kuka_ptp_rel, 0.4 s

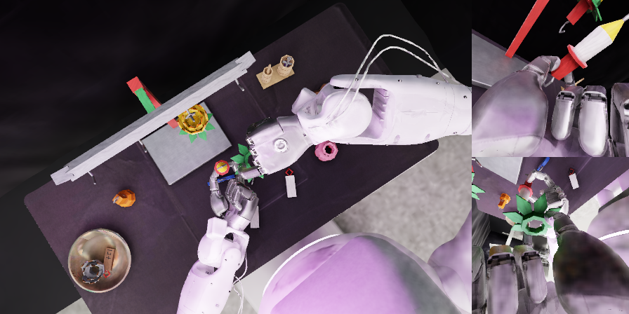R joints 122 -54 -16 109 -107 3 33, 394 -40 345, 19 29 -94, -31 -89 -34, 36, tips -53 -72 197, -51 -120 198, -27 -77 97, -7 -80 91, 11 -88 81. L joints 34 -45 24 110 97 4 -4, 433 27 184, 96 -16 25, -15 -99 -3, 14, tips -45 83 190, -45 107 191, -27 77 97, -6 80 92, 12 87 83. Camera 379 24 1045, 6 -5 -100, -58 -81 0

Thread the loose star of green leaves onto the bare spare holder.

R: PTP_REL {A1 11.93, A2 19.94, A3 -10.09, A4 -9.31, A5 17.34, A6 11.54, A7 -9.63}
R: GRIP(16.7)
L: GRIP(0.0)
